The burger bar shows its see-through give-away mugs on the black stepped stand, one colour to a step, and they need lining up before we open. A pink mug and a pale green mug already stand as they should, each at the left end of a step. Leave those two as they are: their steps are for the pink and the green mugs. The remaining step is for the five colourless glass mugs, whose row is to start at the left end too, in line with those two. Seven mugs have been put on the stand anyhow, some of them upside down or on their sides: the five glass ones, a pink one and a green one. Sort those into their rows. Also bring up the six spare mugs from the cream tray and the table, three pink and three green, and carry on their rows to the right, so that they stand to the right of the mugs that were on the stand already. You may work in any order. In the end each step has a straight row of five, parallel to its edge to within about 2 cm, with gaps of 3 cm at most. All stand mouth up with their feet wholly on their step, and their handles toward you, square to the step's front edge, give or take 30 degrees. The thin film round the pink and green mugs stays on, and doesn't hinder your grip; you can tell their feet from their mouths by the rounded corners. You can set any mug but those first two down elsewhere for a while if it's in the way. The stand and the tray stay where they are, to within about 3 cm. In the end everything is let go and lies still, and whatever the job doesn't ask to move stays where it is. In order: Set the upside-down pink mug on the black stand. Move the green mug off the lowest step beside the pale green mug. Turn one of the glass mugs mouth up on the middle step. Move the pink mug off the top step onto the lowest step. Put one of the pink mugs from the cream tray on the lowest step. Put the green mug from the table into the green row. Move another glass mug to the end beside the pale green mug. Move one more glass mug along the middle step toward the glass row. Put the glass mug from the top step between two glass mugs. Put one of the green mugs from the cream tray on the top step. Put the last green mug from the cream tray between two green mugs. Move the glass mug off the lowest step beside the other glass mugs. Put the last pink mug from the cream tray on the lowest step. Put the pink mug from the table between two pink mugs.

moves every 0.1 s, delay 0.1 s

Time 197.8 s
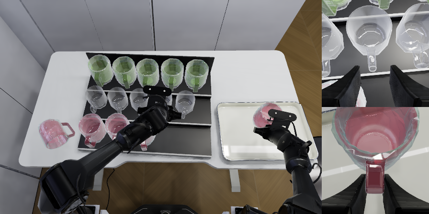C563 R596702329517583554596498473018 L496681338506585553599503485041

R499461501 L461496497499497500540
R500463502 L461496497499497500532
R500474501 L460498496499497500519
R500483500 L460499495499497500506
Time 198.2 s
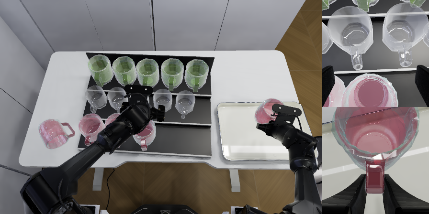C563 R595692329516583553597499474018 L479679338502585552599504490099

R500489500 L461500495499497499500
R500490501 L461501494499496499500
R500489502502499498490 L461501493499495499500
R500489502502499498490 L461502493499495499500
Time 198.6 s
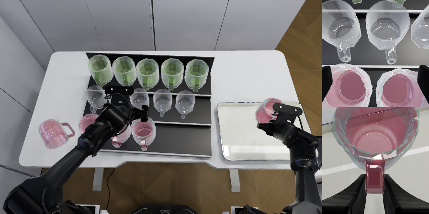C563 R595692329515583553597499474018 L466679337499586551600504495099

R500491501 L462503492499494499500
R500494501 L462503492499494499500
R500497500 L462504491500493499500
L462504491500492498500
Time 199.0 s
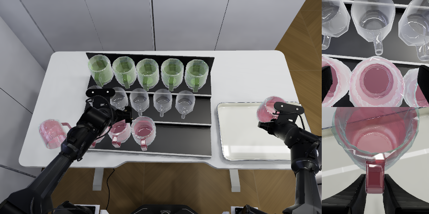C563 R596690329517582554597498474018 L452680335495587549600504504099

L462504490500491498500
L462505490500490498500
L462505489500489498500
L462505489500488498500
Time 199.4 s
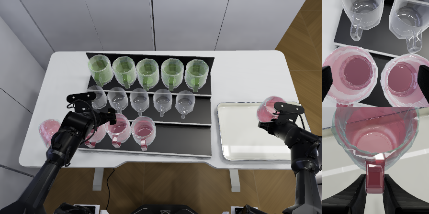C563 R596689329517582554597498474018 L436681332489587547598503518099

L462506489500487498500
L462506489500487498500
L462507488500487498500
L463507488501487497500
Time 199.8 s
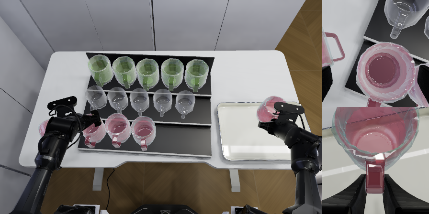C563 R596689329517582554597498474018 L424683329483588545595502532099

L463508488501487497500
L463508488501487497500
L465509488501488498500
L467510489501489498500
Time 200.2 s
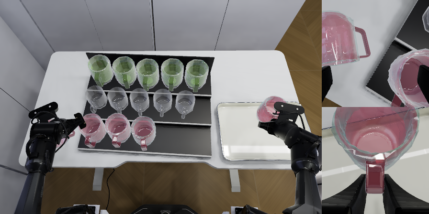C563 R596689329517582554597498474018 L410685325478588541588500547099

L471510491501492498500
L475510493501494499500
L481510496501496499500
L484511497501497499500
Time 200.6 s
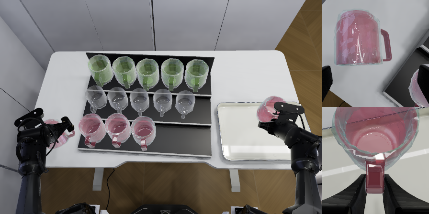C563 R596689329517582554597498474018 L399688322474588539582499557099

L487510499
L489510499
L492510501500499499500
L494509501
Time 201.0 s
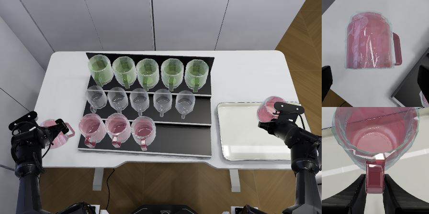C563 R596689329517582554597498474018 L394690321473588539581499559099

L494509502
L494509502
L495510502
L496511503
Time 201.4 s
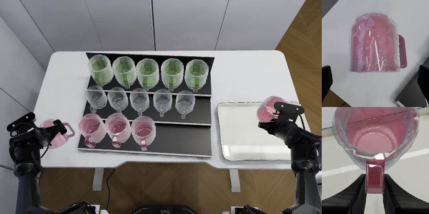C563 R596689329517582554597498474018 L392692321473588539580498559099

L498509503
L500507503
L501505502
L501504502
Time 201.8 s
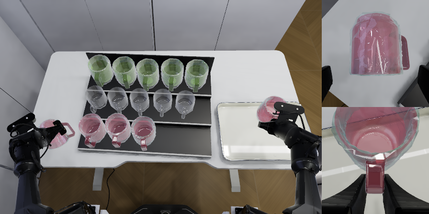C563 R596689329517582554597498474018 L391693321473588539581498559099

L501504502
L501504502
L501503501
L501502501
hold
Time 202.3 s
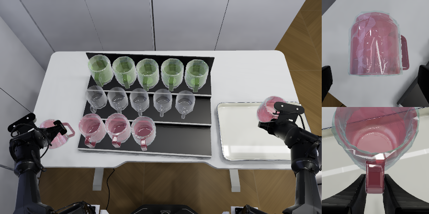C563 R596689329517582554597498474018 L391694321474588539580498559099

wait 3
R496498499499499500490 L497511505501499500500
R491495498499499501490 L493521510
R479494493497497502490 L490529513
R468494489494496503490 L489530515
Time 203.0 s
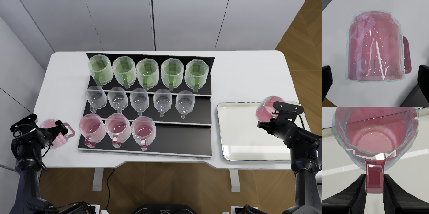C563 R593688329515583554597498476018 L390700324474589539581498559099

R462495486493495503490 L490528515
R461496484492496503490 L491526514
R462497483493496503490 L492521511
R462498482493497502490 L493518510
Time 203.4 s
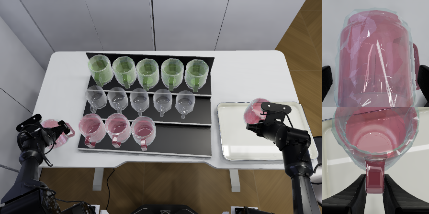C563 R579686324509587548598500482018 L387710328474589539581498559099

R462498482494498501490 L495512507
R462498483494499500490 L497508505
R463498483495499499490 L498504503501500500460
R463499483496499498490 L499502501501500500460
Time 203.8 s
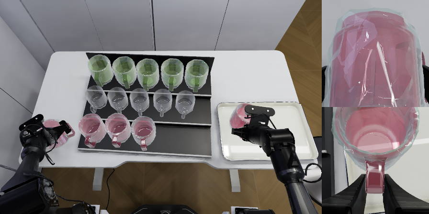C563 R567685320506590544599500486018 L386713330474588539581497559092

R464499483497500498490 L499500500501500500460
R464500483 L500500499500500499460
R465501483499500498490 L500500499500499499460
R465502483
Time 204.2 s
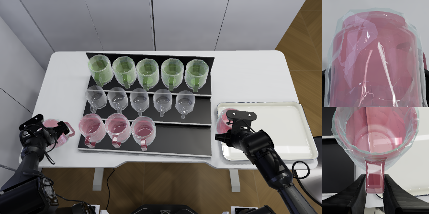C563 R553684315506591541599499488018 L386714330475588540581497559085

R465503484502500497490 L500494499
R465505486504501497490 L500488499
R466510490506501496490 L500477499
R468514494507501496490 L499465500
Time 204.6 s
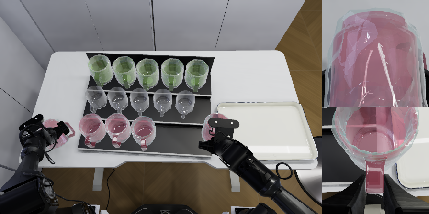C563 R539684309506589545599499490018 L386713329475589538580497559085

R473518497507500496490 L498460503
R478520500507499497490 L498462503502500502490
R482519502506499498490 L499473502
R486519502505498498490 L498482502
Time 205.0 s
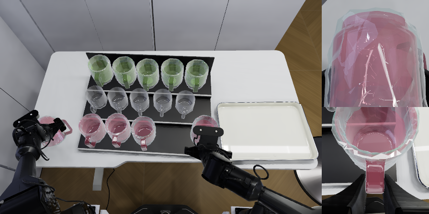C563 R530687308507585552599498489018 L387705330476589538580497560085

R490518502503498498490 L498488502
R493517501502498497490 L498489502
R496516501502499497490 L497488503503500502490
R498515501501499497490 L497488503503500502490
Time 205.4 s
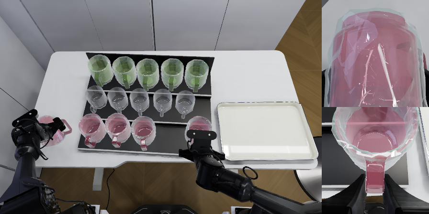C563 R525691309505583556600499491018 L387703329476589538580496560085

R500515501501499497490 L498490502
R501515501500499497490 L499494501
R502516500500499497490 L499498501
R502516500500499497490 L499499500
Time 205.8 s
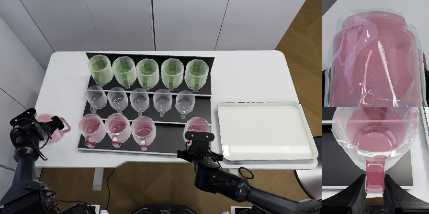C563 R524694309505582557600500492018 L386701330475588540580496560085

R503513500500499496490
R503510500500499496490
R503508500500499496490
R503507500500499497490
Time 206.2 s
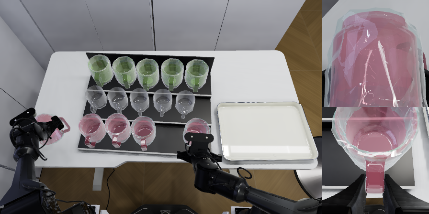C563 R524696309505582557600500492018 L386701330474588540580496560085

R503507500499499497490
R503508500499500496490
R503506500500500497490
R502504500
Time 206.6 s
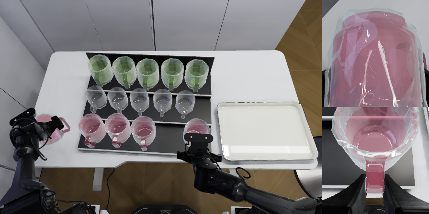C563 R524697309506582557600498492018 L386701330474588540580496560085

R502501500
hold
hold
R500500500500500500522 L502496502500500499490
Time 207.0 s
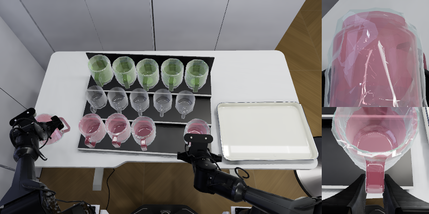C563 R525697309507582557600497492018 L386701330474588540580496560085

R500500500500500500522 L503492503500500498490
R500500500500500500516 L511481507502502495490
R500500499 L519472512504503491490
L519476511504503492490
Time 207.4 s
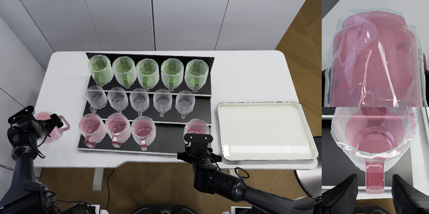C563 R525697309507582557600497492039 L387697331477589540580494559085

R500496497 L524476511504504491490
R499492494 L529477512504505490490
R500489493 L530477512504505490490
R499481491501494498500 L535476513504506489490
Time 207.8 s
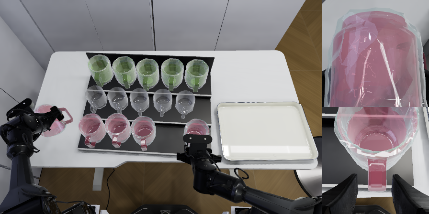C563 R524697308507582558600497493039 L394688335487588545581483556085

R498476490503487495500 L539476512504507489490
R497475492504481493500 L540478511504508489490
R496478495505479492500 L540481510504507489490
R496480498506478491500 L540484508503507490490
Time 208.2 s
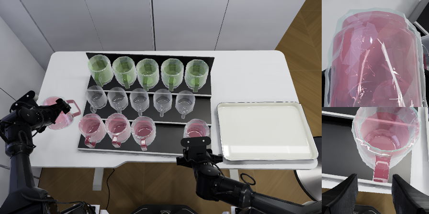C563 R523690305501579561599491511039 L406679338502587550582470549085

R495480499507478490500 L541486507502506491490
R494479501508478490500 L541488506501506491490
R493479502509478491500 L541489506501505491490
R493478503509478491500 L542491505500504491490
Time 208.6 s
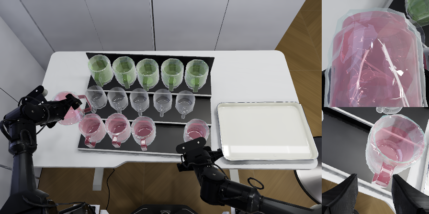C563 R521686304496576565593479531039 L417675340511585551582464544085

R492477503510478490500 L542493504500504491490
R489475503510478490500 L542496502499503492490
R488473504511478491500 L542497502499503493490
R488471505511478491500 L542499501499502494490
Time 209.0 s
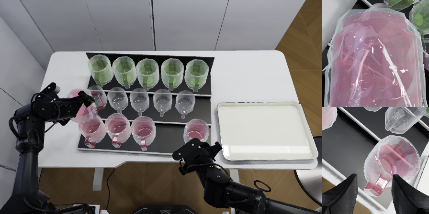C563 R519679305488570570577462551039 L432672341521584549581457540085

R487469505511478491500 L541500501499502495490
R486466506512479490500 L539501501500501496490
R485463507513480490500 L538501501500501496490
R486462508513481489500 L538502500500501497490
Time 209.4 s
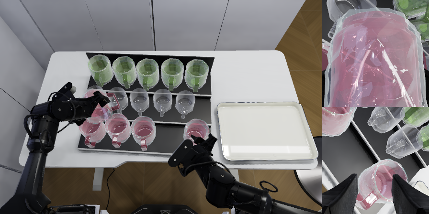C563 R515670307479564574557447562039 L445672340526584547580453539085

R486462509514482489500 L538503499500501497490
R489467510514482489500 L538503499501501497490
R490472510514483488500 L537504498501501496490
R492478510515483488500 L537504496500502496490
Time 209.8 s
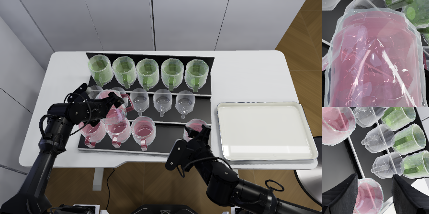C563 R511660309472557577535431563039 L458672338530583547579451537085

R494480509515484488500 L538505495500503495490
R495483508516484488500 L538504493499503495490
R497484506516484488500 L537503493499503494490
R498486505516485488500 L536502493498504494490
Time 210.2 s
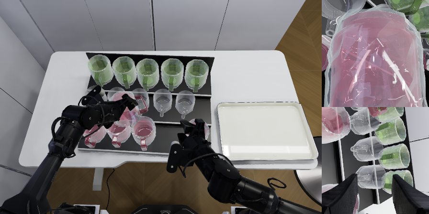C563 R510657312466550580515419557039 L469672336536581546577447534085

R499488504516485487500 L534500494498505493490
R499490503516485487500 L533496495498506492490
R499490503517485487500 L532492495498506491490
R499492502515487488500 L529490496498506491490
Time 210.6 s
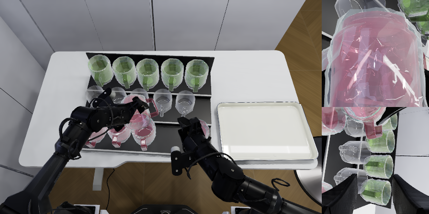C563 R509654314460543581492410543039 L478670332544580542575442532085

R499493502513489490500 L524491496498506492490
R499494501510492493500 L520493496498506494490
R500495501508494495500 L517496497498506496490
R500496501506496497500 L514497497498505496490
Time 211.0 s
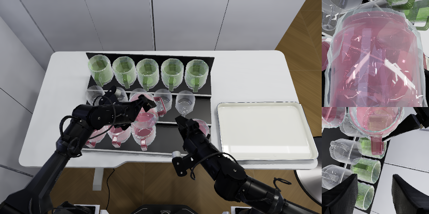C563 R509653314455538581476408530039 L484666331552576539571436528085

R500497502504497498500 L512498497498505496490
R500497502503497499500 L511498498498505497490
R500497502503497499500 L511498498498504497490
R499498502503497499500 L510497499498504497490
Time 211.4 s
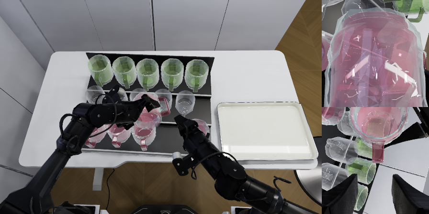C563 R508653315453536581471407524039 L488664330557574536570433526085

R499499502 L509499499498503497490
L506501500499502498490
L504503501
L503504501
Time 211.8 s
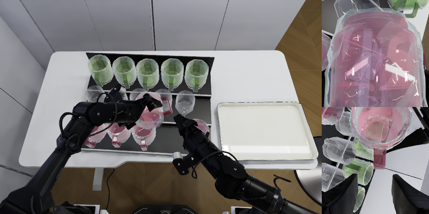C563 R508653316452535581470407522039 L489662329560573534569432524085

L503504501
L503504501
L502503501
L502503501
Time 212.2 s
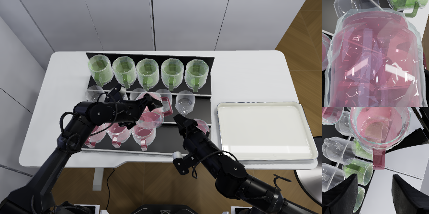C563 R508653316452535581470407522039 L490663329560573533569432524085

L501502501
hold
hold
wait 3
R496502507
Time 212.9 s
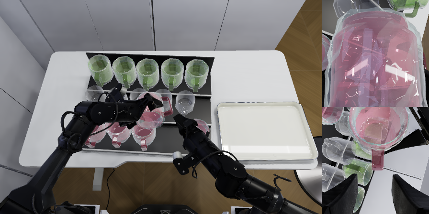C563 R508653316452535580470407522039 L490663330560572533569432524085

R491505515
R488507519
R486507519
R488504516
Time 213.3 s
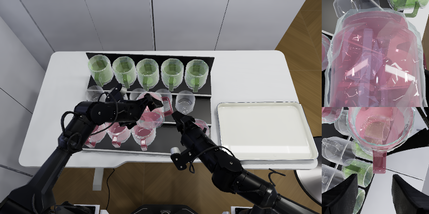C563 R506656321452535580469408522039 L490663330560573533569432524085

R489502514
R491501512
R492500511
R493500509
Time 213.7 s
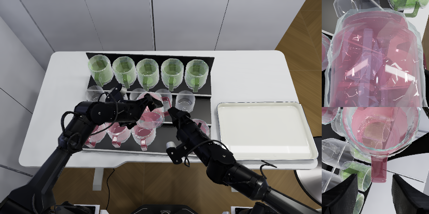C563 R503657325452535580469407522039 L490663330560573533569432524085

R493500508
R494500507
R494501508
R494501508
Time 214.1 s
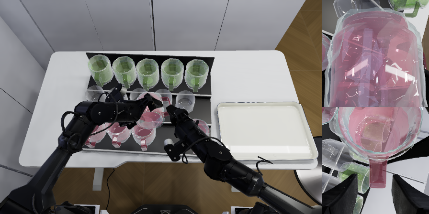C563 R502658327452535580469407522039 L490663330560573533569432524085

R494500507
R495499505501501501461
R497499504501501501462
R497498503501500501478
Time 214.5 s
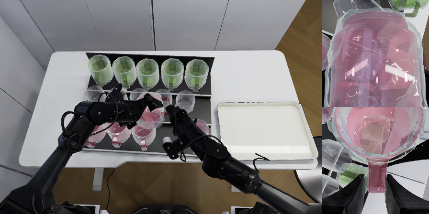C563 R501658328452534581469407521018 L490663330560573533569432524085

R498500502500500501482
R498500501499500501482
R498501501499501501482
R498500501
R498500501
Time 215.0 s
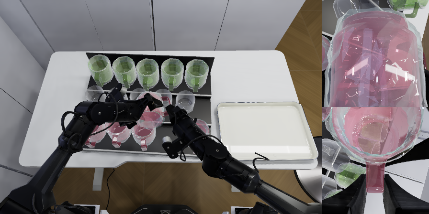C563 R501658328452534581469407521018 L490663330560572534569432524085

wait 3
L501500498
L501499498
L501499498
L501499499
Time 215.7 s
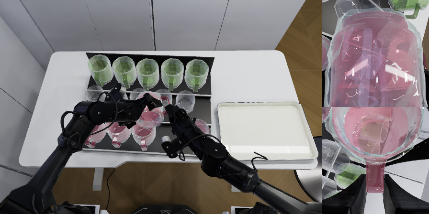C563 R501658329452534581470407521018 L489663330560573534569432524085

L501499499
L501499499
hold
hold
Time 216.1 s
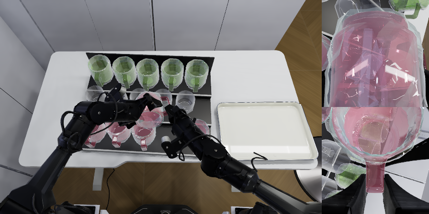C563 R501658328452534581470407521018 L489663330560573534569432524085

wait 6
L501499499500500500516
L501500499499500500516
L501499499500500500513
L497500503
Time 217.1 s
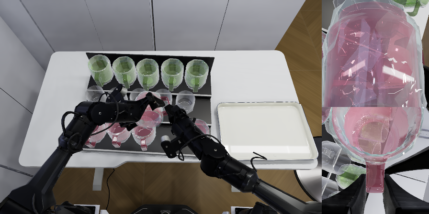C563 R500658329452534581472407523018 L490663329561573532568432526099

R501500500502499498490 L496501504
R501500500502499498490 L496501504
L497501503
L497500502
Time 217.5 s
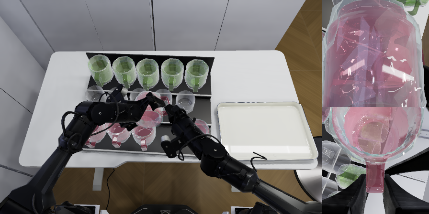C563 R500658329452534581471407522018 L491663329561573532568432525099

L497500502
L492493498
L487487494
L480478488
